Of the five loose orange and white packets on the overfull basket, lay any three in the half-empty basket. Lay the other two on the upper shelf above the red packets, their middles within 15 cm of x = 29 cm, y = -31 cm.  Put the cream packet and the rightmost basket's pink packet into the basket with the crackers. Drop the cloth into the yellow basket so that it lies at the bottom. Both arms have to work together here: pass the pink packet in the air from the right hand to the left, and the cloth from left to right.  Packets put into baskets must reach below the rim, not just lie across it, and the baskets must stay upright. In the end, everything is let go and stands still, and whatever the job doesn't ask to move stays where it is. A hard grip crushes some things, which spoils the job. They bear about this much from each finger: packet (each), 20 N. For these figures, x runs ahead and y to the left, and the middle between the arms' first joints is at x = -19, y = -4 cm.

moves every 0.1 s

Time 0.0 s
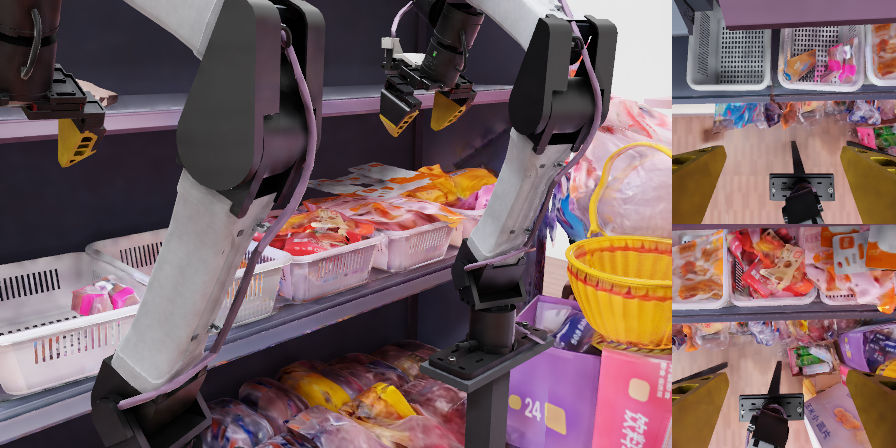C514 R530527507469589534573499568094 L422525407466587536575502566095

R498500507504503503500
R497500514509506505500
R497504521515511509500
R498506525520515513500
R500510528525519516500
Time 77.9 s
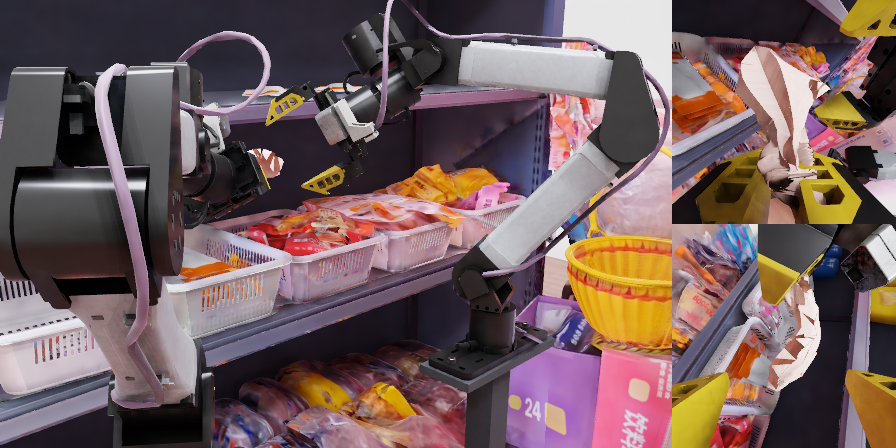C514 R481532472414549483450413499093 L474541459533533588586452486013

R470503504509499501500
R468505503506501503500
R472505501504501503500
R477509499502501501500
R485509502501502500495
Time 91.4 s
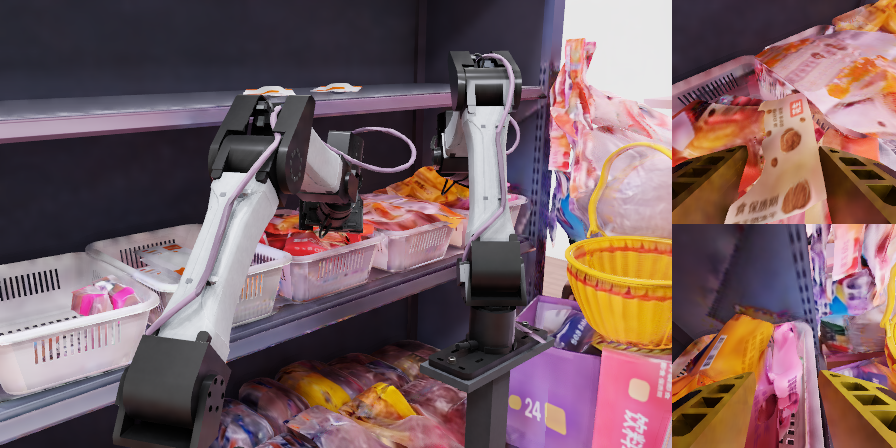C514 R581562601556528578574524438050 L497573544490544589599507508057

R501510501 L503506498498501500495
R500508501 L502497499500500500495
R500505501 L501489499501500500495
L502478496506500500495
L502467492511500500495
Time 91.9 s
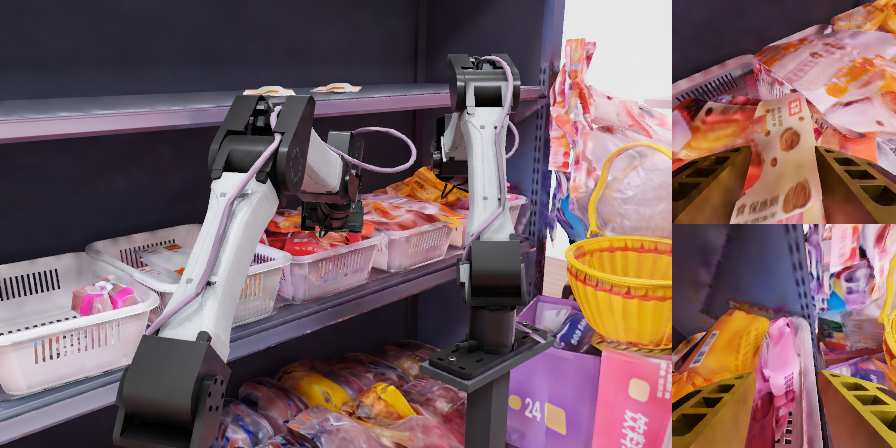C514 R581564602558529576573524436050 L497573544491544590600507507051

L501468488512500501495
L501468484510500501508
L500468488509499501500
L499467493508498501500
L497467497508497501500
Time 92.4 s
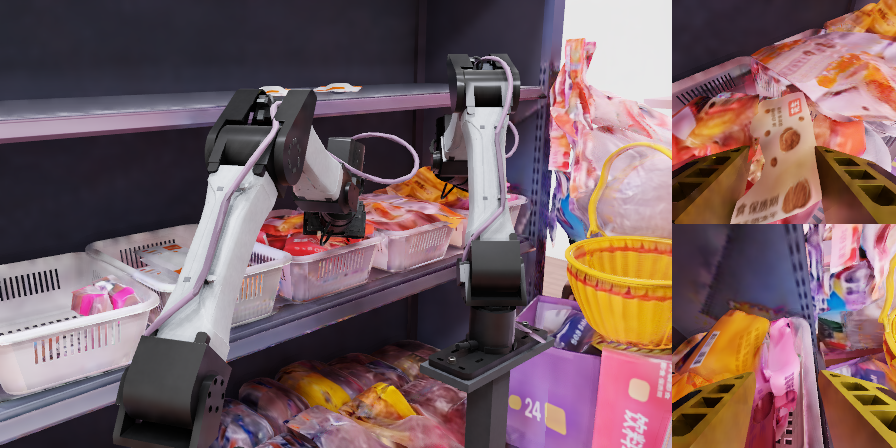C514 R581564602558529576573524436050 L498573541493541591600507505051

L497466498507497501500
L497466498507497500500
L497466498507497500500
L497467498507497500500
L496468499507497500500
L494474502507497500500
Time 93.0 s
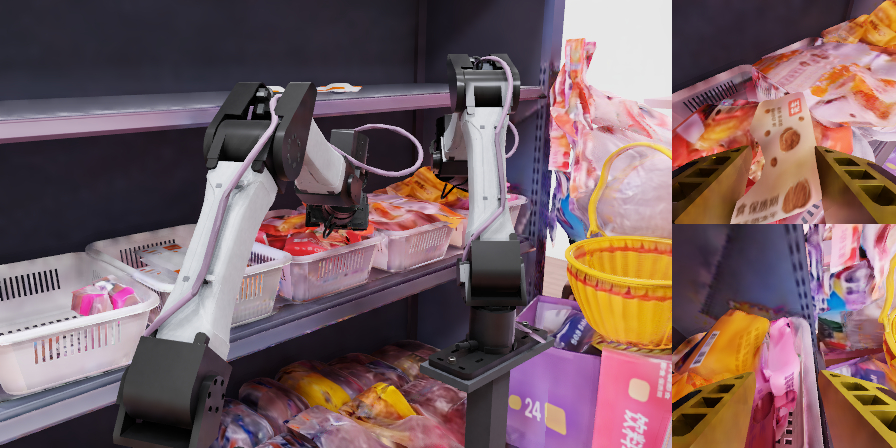C514 R581564602558529576573524436050 L499568539492538592600508505051

L493484503505498500500
L495494503503498500500
L496501502
L497502502
L498502502
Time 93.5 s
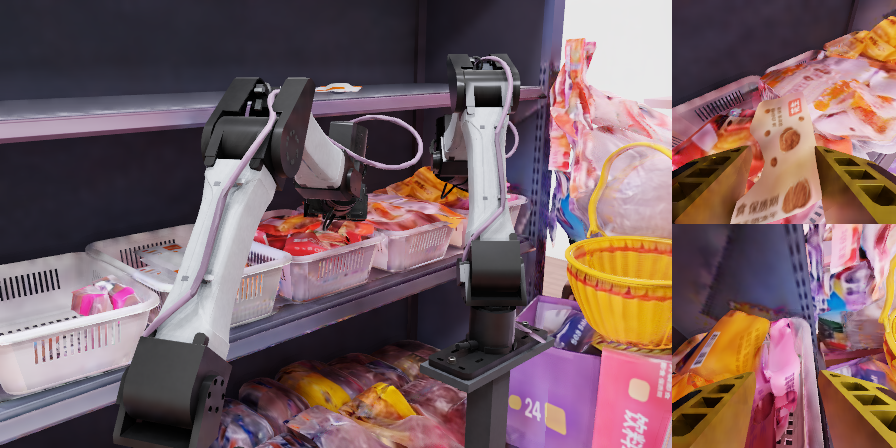C514 R581564602558528577573524436050 L499564540491535593599508507051

L500503501
L501504501
L501504500
L500504500
L500504500
L500504500
L501504500
L500504500
L500504500
L500504500
L501504500
R499501506498494499495 L495502496500498499500
R499503512496489498495 L489500491501495498500
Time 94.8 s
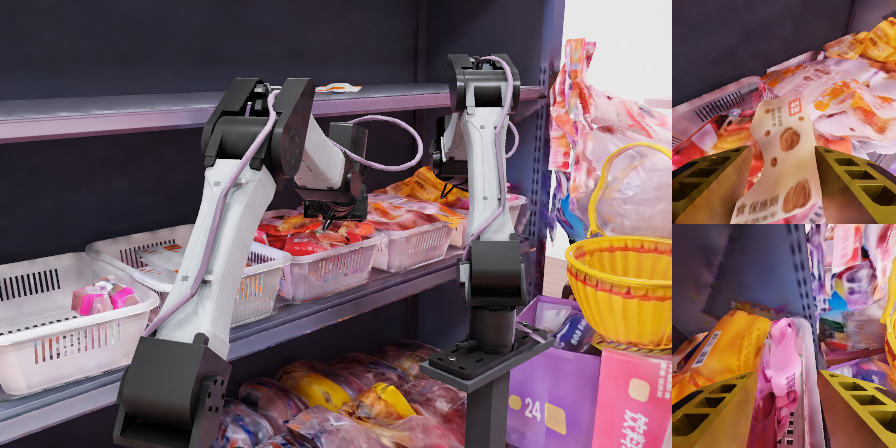C514 R581564602556529578574524438047 L498565539490535593599508507051

R506505522493482496500 L477497478502491497500
R512508528491478495500 L467486468505487496500
R519511528490478495500 L452471454508481495500
R519515525488479495500 L441461446511477494500
R513518521487480497500 L430466435510473494500
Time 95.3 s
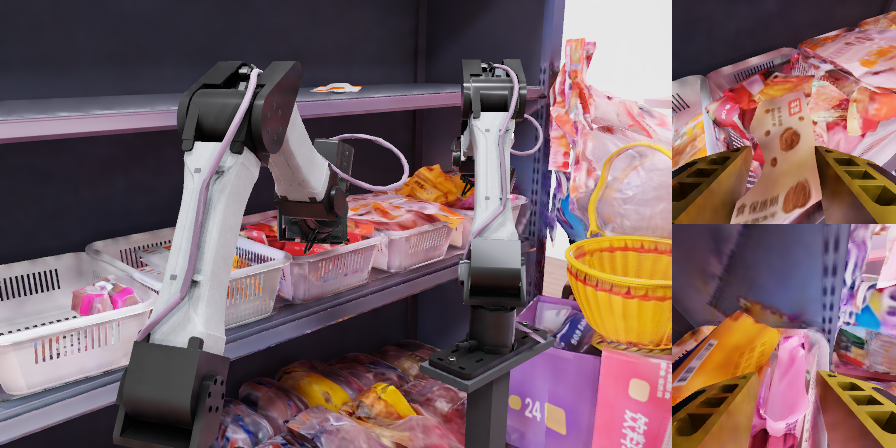C514 R588565613541531585586516452046 L484570521476538589597508523051

R509519518487482498500 L426471428509473494500
R508515514490486499500 L426477428508477495500
R509511510492490500500 L426480430507481496500
R505510505494493500500 L424484438507489497500
R502509501495496500500 L424488443507495498500
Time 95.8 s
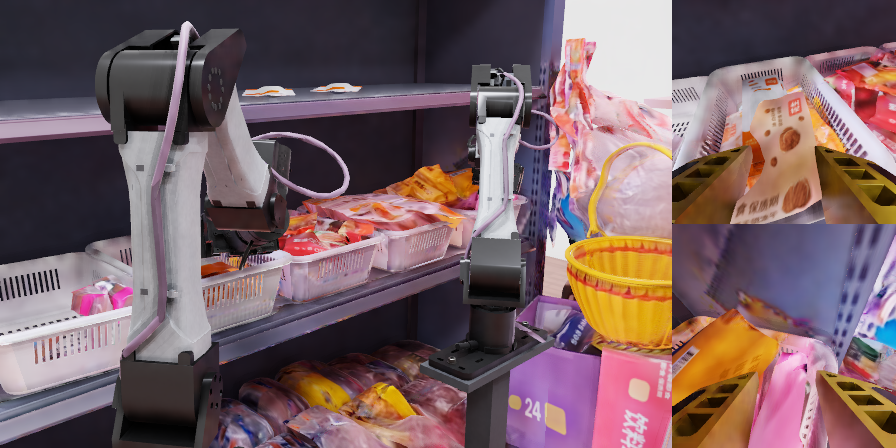C514 R592567619531537588592512462046 L453567490454536581588503548051

R500508498495497500500 L423492447506501499500
R500508498496498500500 L427493450505505500500
R500507498497498500500 L431493453505507501500
R500506498497498500500 L434492455505507502500
R501505498 L440497465503507502500
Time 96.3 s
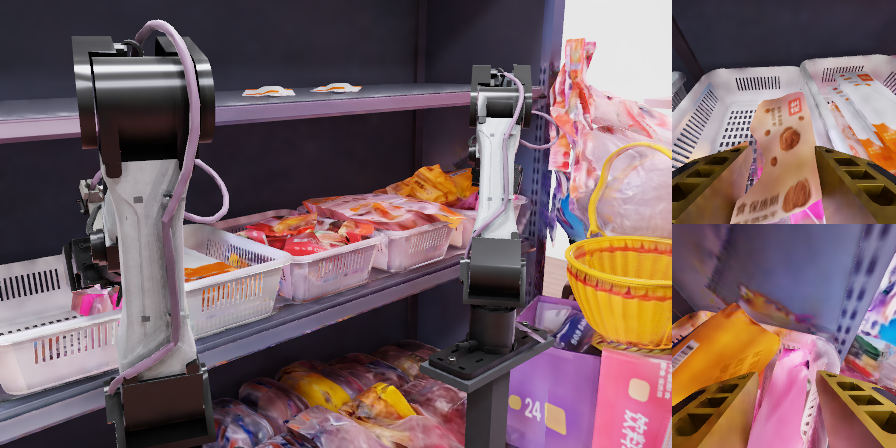C514 R592568619530539587592511464046 L415569464446535577582500557051

R502504498 L443501475502506501500
R502502499 L451512497498506499500
L455524514495505496500
L462526534493505495500
L463524542493504495500
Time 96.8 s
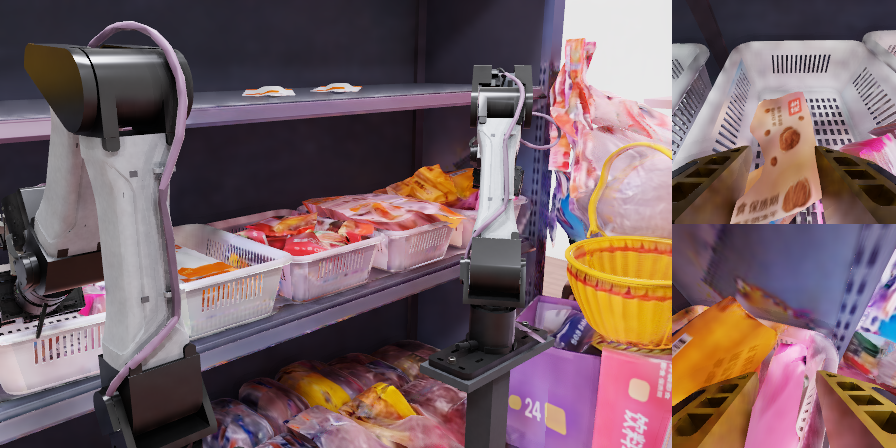C514 R592569618529540587593511464046 L393581462448546572581499559051

L471522540493503496500
L478525532492503494500
L486529523490502493500
L489531519489502492500
L492526516491501493500
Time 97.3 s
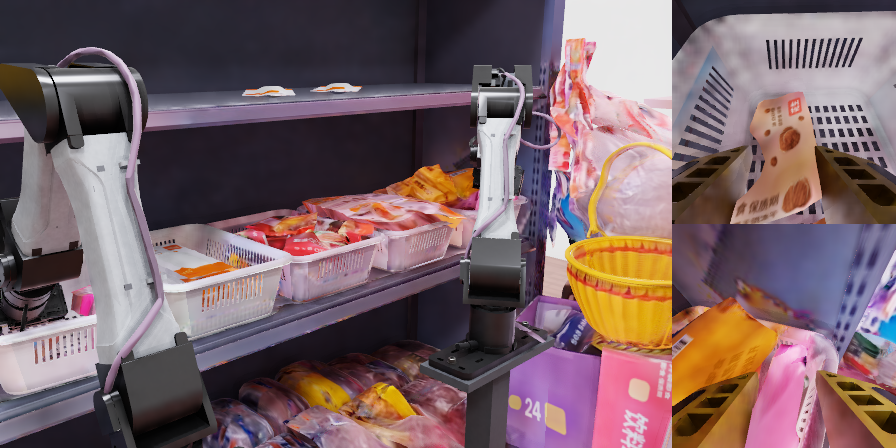C514 R592569618529540587593511464046 L384591473452556568581499558051

L494521513492501495500
L498511509495501497514
L499504507497501498513
L500501504498501499508
L499501502
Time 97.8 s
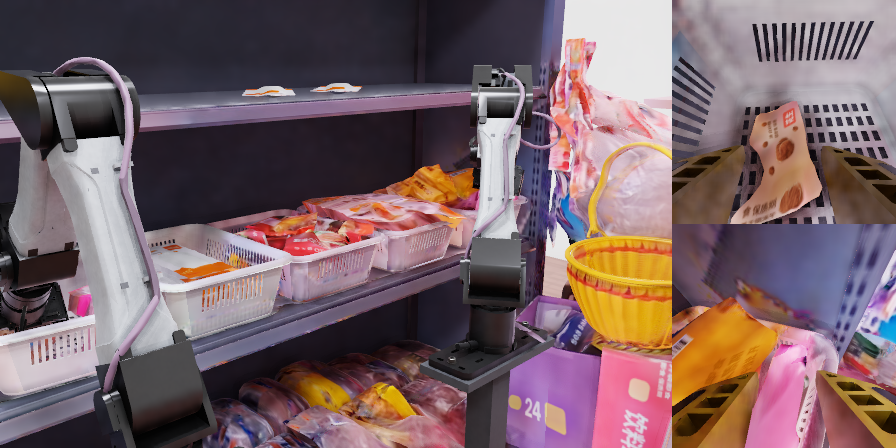C514 R592569618529540587593511464046 L383594476454559566582499558063

L500501502
L500501502
L500501502
L499501502
L499501502
L500501502
L501503500
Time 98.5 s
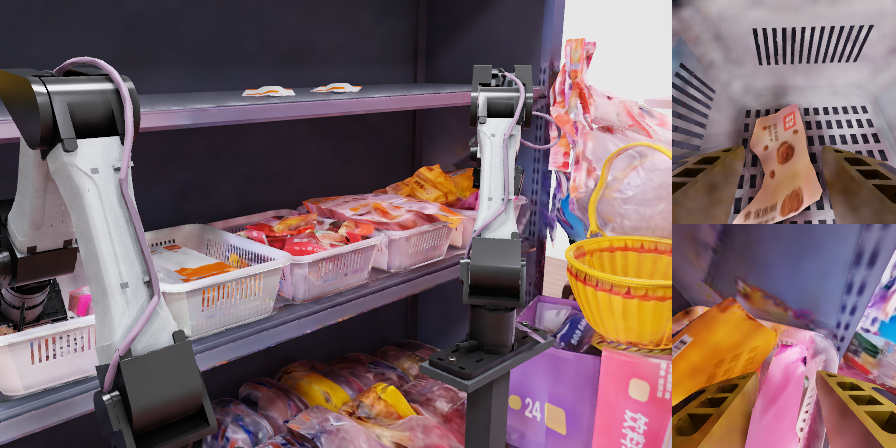C514 R592569618529540587593511464046 L382593476454560566582499557063

L501503500
L501503500
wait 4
R500503499499501501500
R500506499497501501500
R501509498496501502500
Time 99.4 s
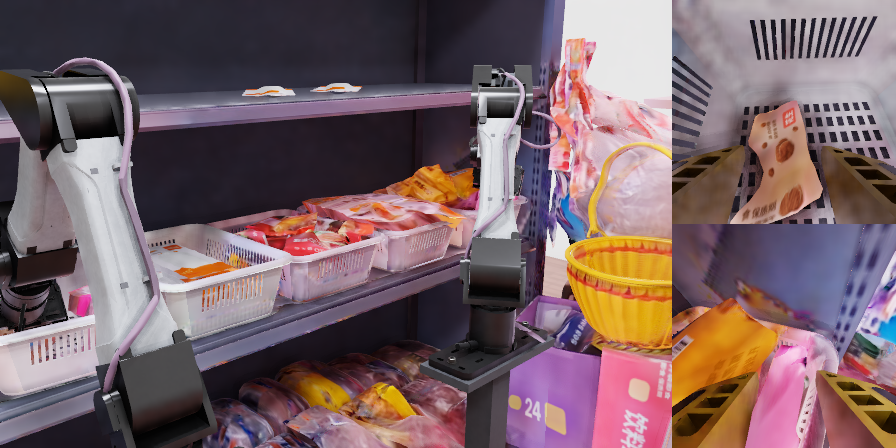C514 R592569618529540587593511464046 L382594476455561565582499557063

R501510498495501502500
R501514496494501503500
R500517496493502503500
R500516496493502503500
R502517496493505504495
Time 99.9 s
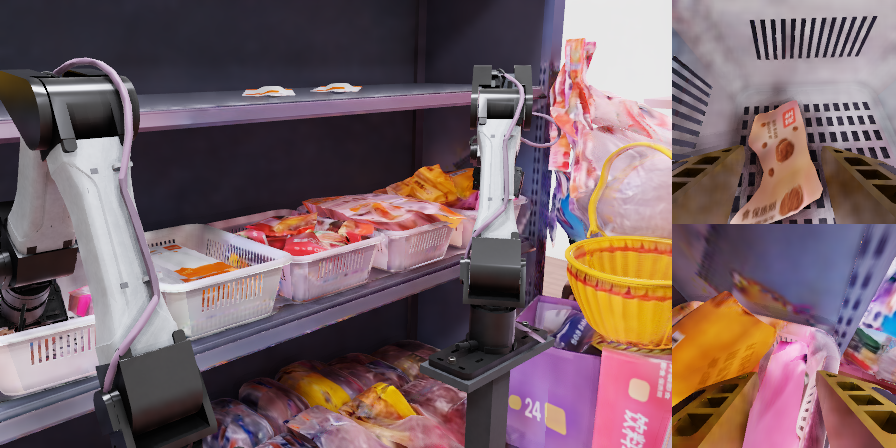C514 R592571619529544585592511463044 L382594476455561565582499557063

R504516494493507504495
R504514494494507503500
R505515492494511504500
R505516491494514504500
R504516491494517505500
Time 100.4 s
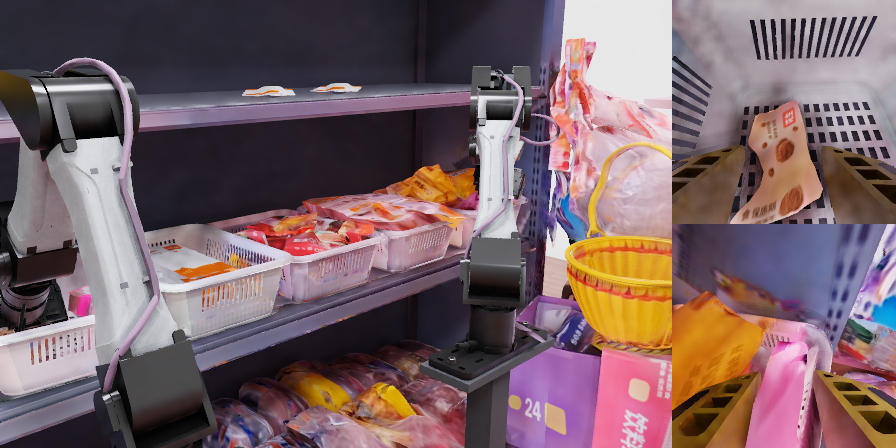C514 R594572618535548581588513454041 L382594476455561565582499557063

R503516491494518505500
R502515491495518505500
R502513491496517504500
R501512492497514503500
R501511494497510502500
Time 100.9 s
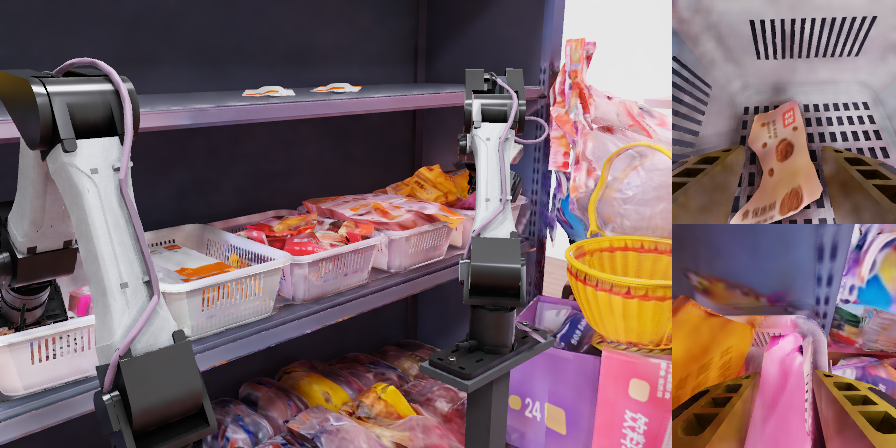C514 R594574618546551573578516440041 L383594476455561565582499557063

R501512494498507502500
R501513495497504501500
R500513495497503501495
R500513495497502500495
R500512495496502500494
